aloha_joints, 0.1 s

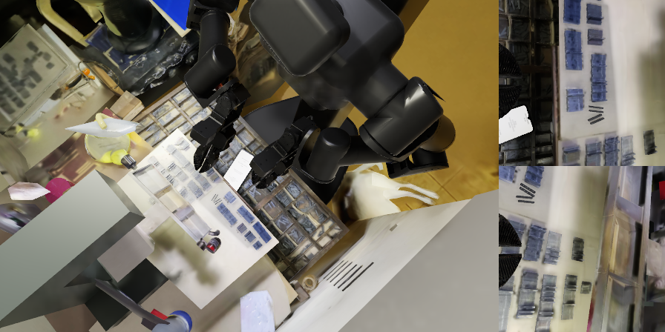R joints 7 -30 35 -141 -66 52 -69, 317 -53 65, 66 14 -74, 20 -98 -1, 7. L joints 29 20 -28 -147 58 57 74, 219 85 34, 53 0 -85, 0 -100 -1, 7. Camera 385 219 1176, -15 -16 -98, -74 67 1
[0.506, 0.349, -0.491, -2.569, 1.019, 1.002, 1.299, 0.07, 0.121, -0.516, 0.617, -2.467, -1.148, 0.916, -1.202, 0.07]

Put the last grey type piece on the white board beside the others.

[0.506, 0.349, -0.491, -2.569, 1.019, 1.002, 1.299, 0.06, 0.196, -0.587, 0.548, -2.530, -1.165, 0.902, -1.177, 0.06]
